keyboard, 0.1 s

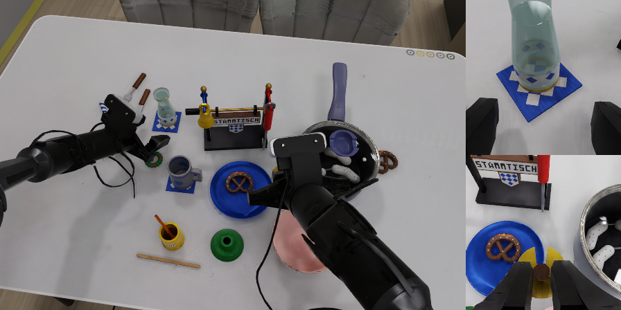R 91 531 260, -11 72 68, 99 1 16, 11. L -189 669 449, 52 58 62, 73 6 -68, 65. Camera 698, 0 87 50, 100 0 0

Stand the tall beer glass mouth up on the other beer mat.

R> x11 L> w1
